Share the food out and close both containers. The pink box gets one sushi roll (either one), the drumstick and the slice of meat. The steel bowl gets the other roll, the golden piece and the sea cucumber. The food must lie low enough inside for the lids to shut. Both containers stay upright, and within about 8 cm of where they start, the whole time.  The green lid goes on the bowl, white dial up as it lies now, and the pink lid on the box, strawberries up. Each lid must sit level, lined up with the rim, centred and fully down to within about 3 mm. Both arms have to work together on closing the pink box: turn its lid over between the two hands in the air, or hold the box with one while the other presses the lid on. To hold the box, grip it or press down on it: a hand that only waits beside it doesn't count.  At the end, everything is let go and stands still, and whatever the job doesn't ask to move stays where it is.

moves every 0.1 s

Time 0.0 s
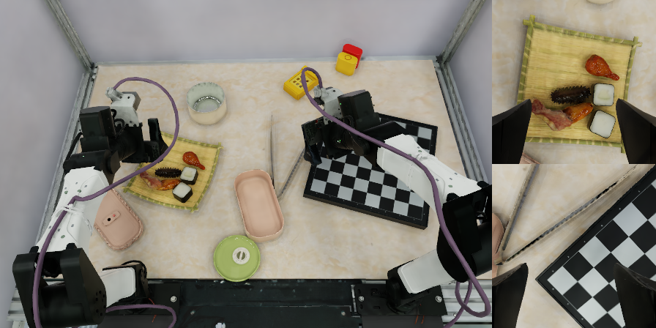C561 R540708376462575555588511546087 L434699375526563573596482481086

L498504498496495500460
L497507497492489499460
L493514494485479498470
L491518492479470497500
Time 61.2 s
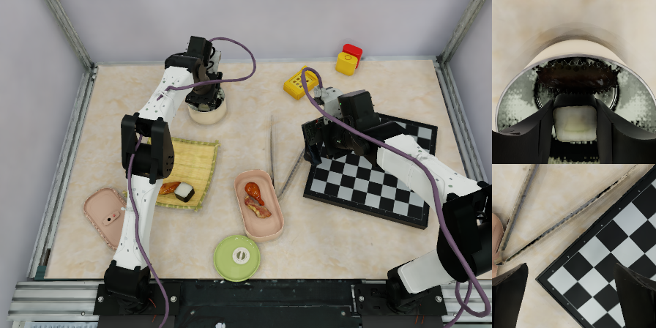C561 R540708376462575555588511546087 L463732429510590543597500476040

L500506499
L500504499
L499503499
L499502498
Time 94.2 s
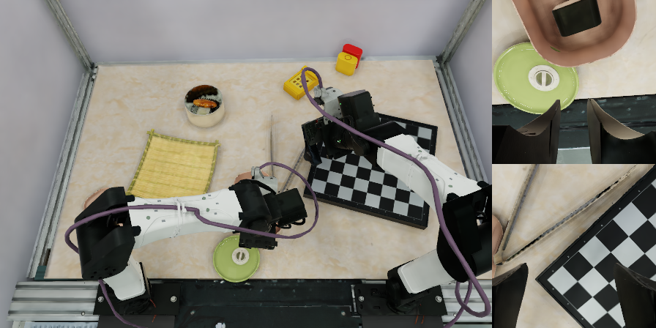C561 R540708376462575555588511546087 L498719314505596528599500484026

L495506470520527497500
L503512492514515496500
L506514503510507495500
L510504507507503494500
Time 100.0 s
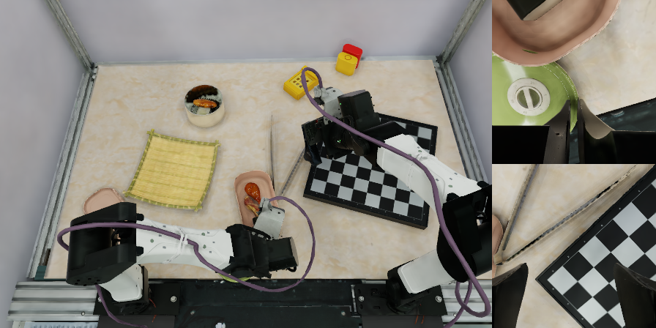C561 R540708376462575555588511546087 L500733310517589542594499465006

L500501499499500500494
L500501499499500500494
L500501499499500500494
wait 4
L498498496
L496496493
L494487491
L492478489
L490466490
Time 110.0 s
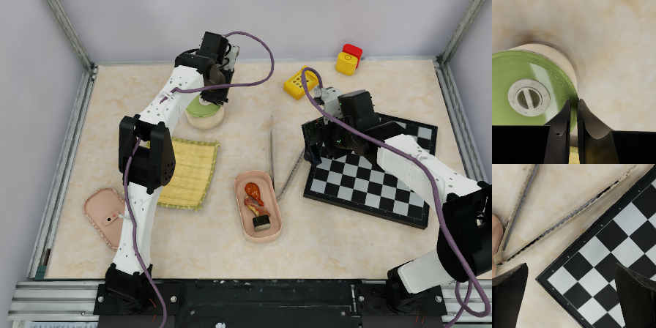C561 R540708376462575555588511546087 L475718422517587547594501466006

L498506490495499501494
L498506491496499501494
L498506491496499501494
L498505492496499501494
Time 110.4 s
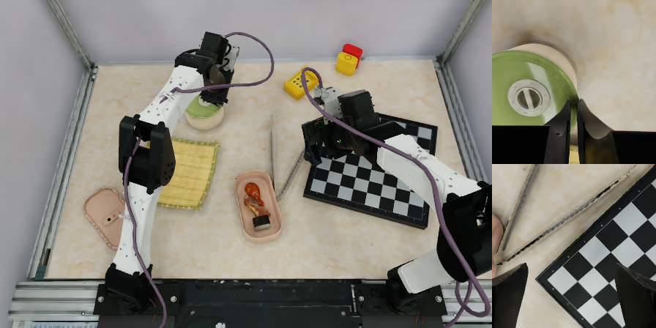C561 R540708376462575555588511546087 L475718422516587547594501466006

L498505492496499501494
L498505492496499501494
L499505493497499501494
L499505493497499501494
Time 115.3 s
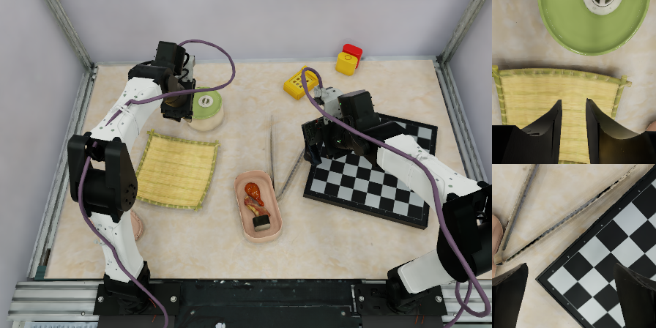C561 R540708376462575555588511546087 L450708398508590543599496489023

L445497448497476497500
L443495449498475497500
L442495447497475498500
L443498443495475498500
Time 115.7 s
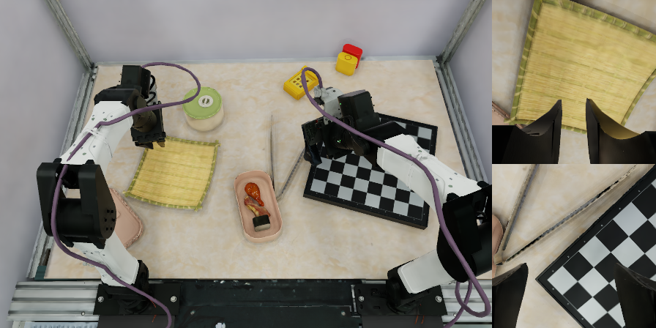C561 R540708376462575555588511546087 L433710380501593537599493515023

L444501440493476498500
L444504437491476498500
L445506435490477498500
L445506434490478498500
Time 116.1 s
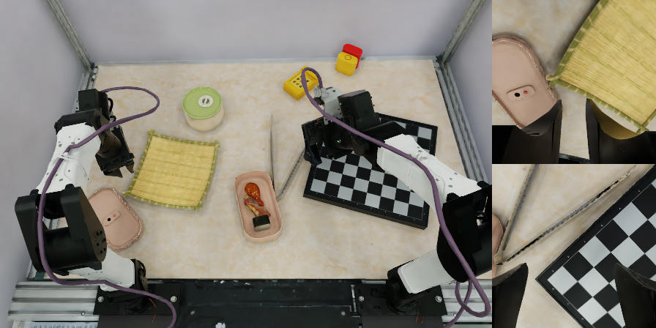C561 R540708376462575555588511546087 L414712361493596526591495542023

L447507433490479498500
L448508432489480498500
L450509433489482497500
L465518450492489498500
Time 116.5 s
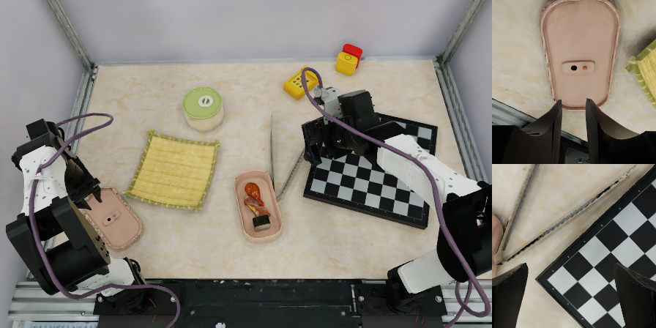C561 R540708376462575555588511546087 L398715343491599514577498564023

L478527466494495498500
L493530484497502500500
L495527498501504502500
L493517504503503503500
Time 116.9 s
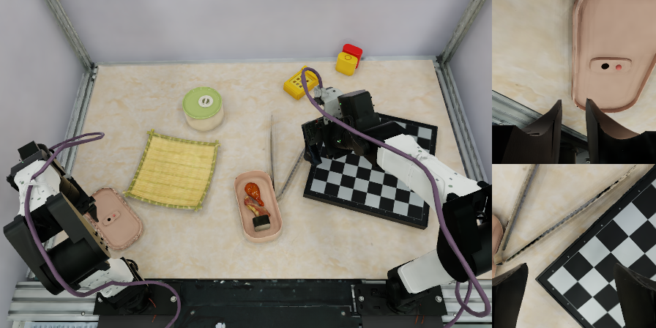C561 R540708376462575555588511546087 L394723333494600506572500569023

L492509506504503503500
L492503507503502503500
L493502505502502502500
L495502503502502502500
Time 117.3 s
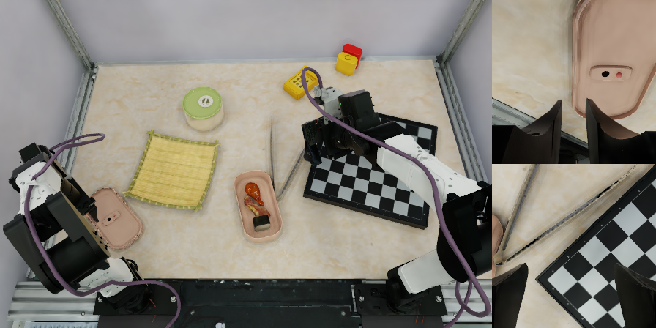C561 R540708376462575555588511546087 L393725334493599508573500569023

L495502503
L495501503502502502500
L496501502
L496501502
L496501502
L496501502
L496501502
L496501502
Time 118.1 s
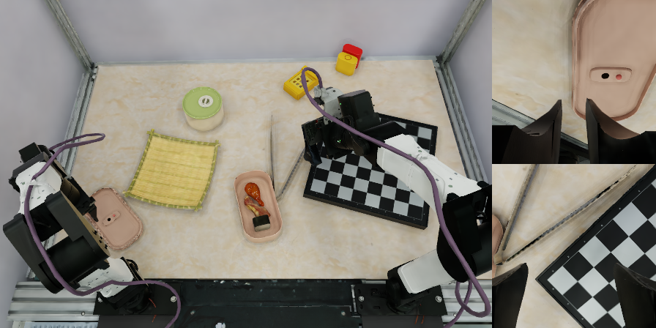C561 R540708376462575555588511546087 L393725334492599508573500568023

L497501501
L498501500
hold
hold
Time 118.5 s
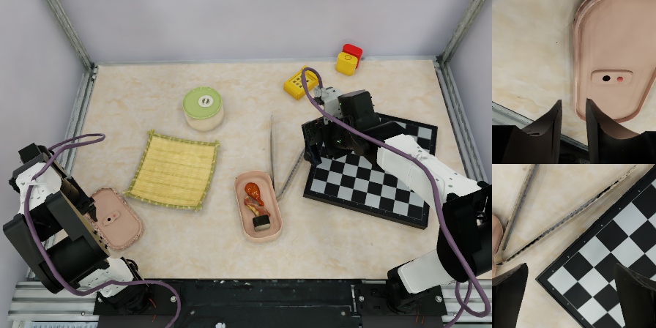C561 R540708376462575555588511546087 L392725335492599509574500567023

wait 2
L500502500
L500505500
L500507500
L500508500
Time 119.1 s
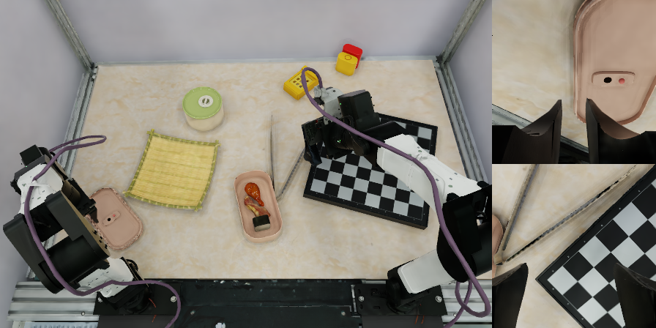C561 R540708376462575555588511546087 L393727334492599509574500567023

L500509501
L500509501
L500509501
L499510502
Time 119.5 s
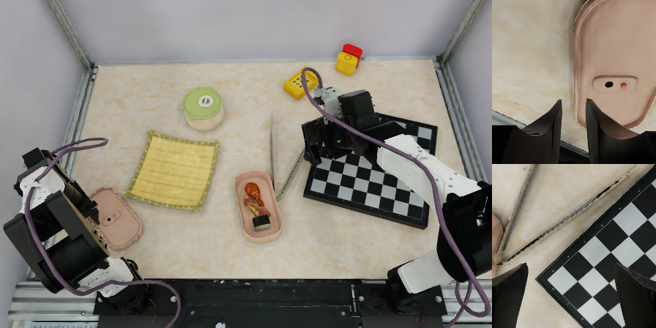C561 R540708376462575555588511546087 L393729334491599510574500567023

L500509502
L500510502
L500510501
L500508501
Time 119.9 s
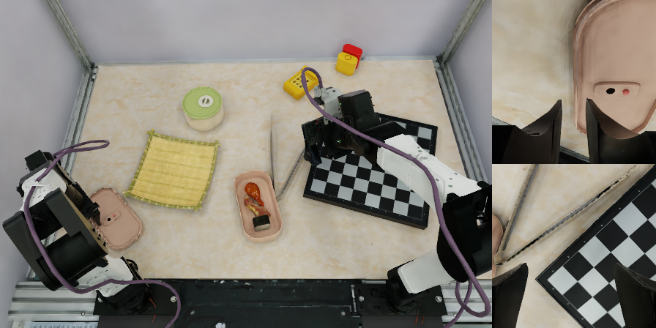C561 R540708376462575555588511546087 L393732334491599510574500567023

L500509502
L499509502
L500508502
L500509501
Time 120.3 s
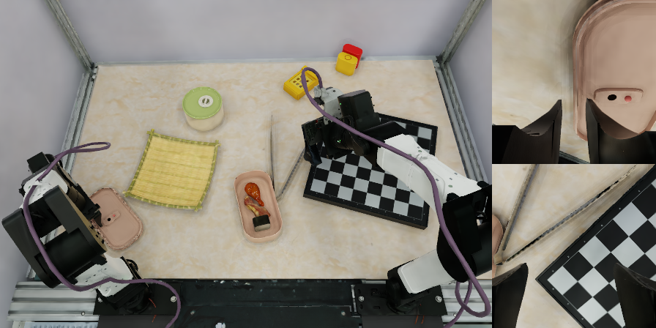C561 R540708376462575555588511546087 L393734334491599510574500567023

L500509501
L500509501
L500509501
L500509501
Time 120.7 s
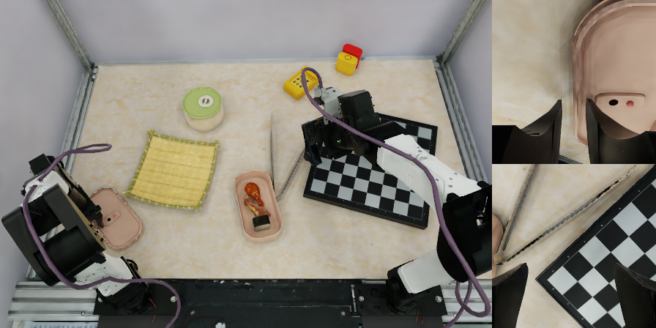C561 R540708376462575555588511546087 L393735334491599510574500567023

L500509501
L500500500
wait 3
L500500500500500500476
L500500500500500500476
L499500499499500500485
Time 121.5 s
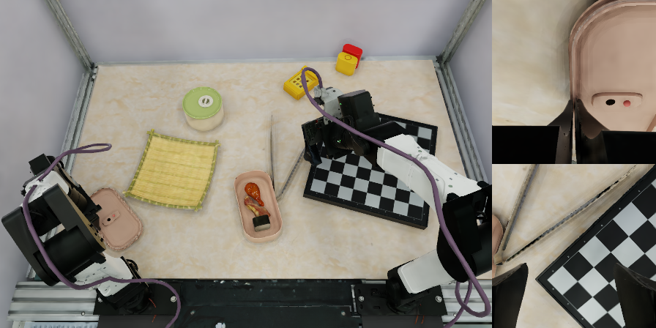C561 R540708376462575555588511546087 L393735334492599510574499567001

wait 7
R500489500 L498496498
R500478500 L497491497
R496469498502496498500 L495478497
R493462496506491496500 L494466498
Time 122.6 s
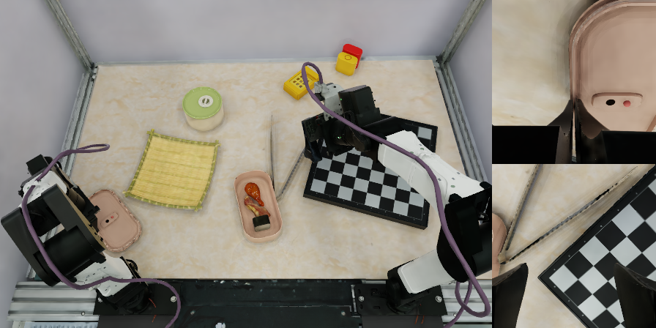C561 R539704376462574555588511547087 L392734333492599508574500567001

R487465489511481490464 L493452501
R481468481515471484464 L494443501
R476470479519465481473 L501442500501502500499
R476470480522462479500 L509446500501503498499
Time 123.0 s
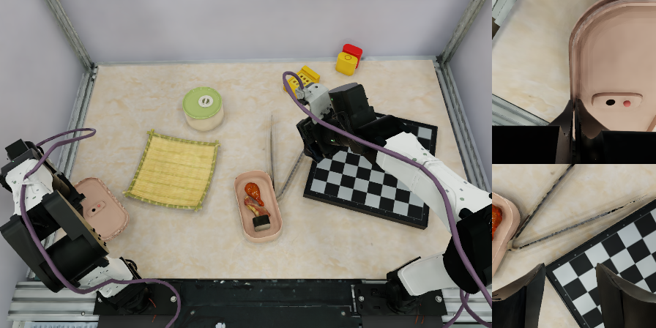C561 R532696371456572553573495568051 L388719336490599511574500567001

R478471482523462478500 L534459505500510491499
R479470484524461478500 L555469512501516484499
R478469485524461478500 L573477520502522479499
R479469484525461478500 L582479524504523476499
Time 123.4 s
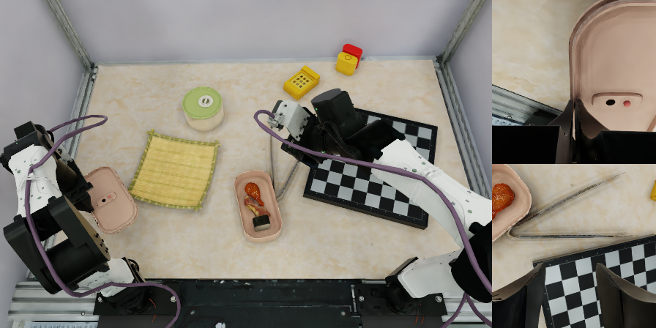C561 R524689366450571549540469586050 L400711340501599511583493555001

R478469483525461478500 L583480526504523475499
R479469482525460478500 L583481527504522474499
R479469483525460478500 L583481528504521474499
R479470483525461478500 L583481528504520473499
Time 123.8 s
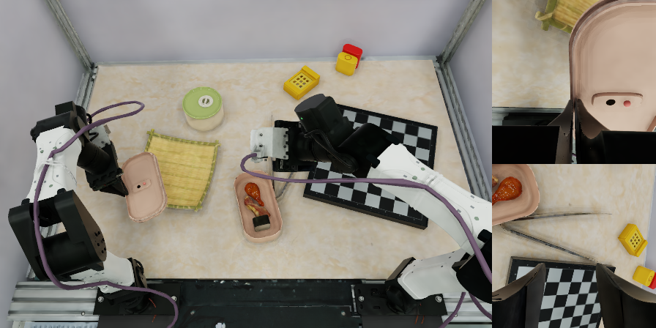C561 R515682360444570544498446584050 L422708348523597511592475531001

R479471482524461478500 L584479527504520473499
R478473481524461478500 L584478527503520472499
R478475482524461477500 L584477527503520472499
R478480482523460476500 L584475527503520472499
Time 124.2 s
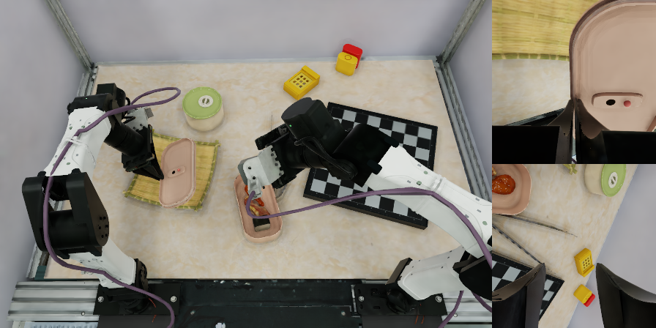C561 R507672354441571539460432562050 L444705358543590505589456509001

R478487485521463477500 L584474526502520472499
R479491487519466478500 L584473525503521472499
R481505495514477484500 L584472524502522471499
R482516502509486489500 L583472522502523471499
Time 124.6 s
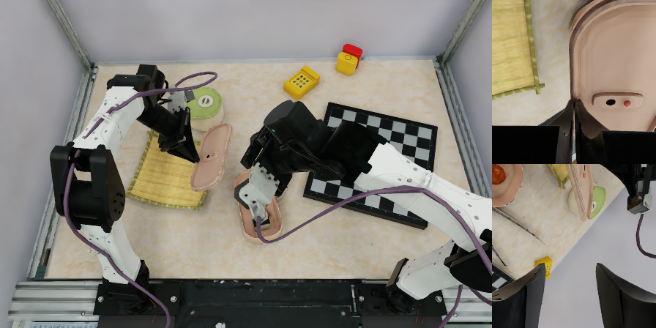C561 R500669351442574533434433535050 L466702368560580496579440489001

R489517504505493493500 L572473517502520474499
R493513504503496495500 L560474510501517477499
R496508502502497497500 L539476499499511482499
R497505501502498498500 L524478494498507486499
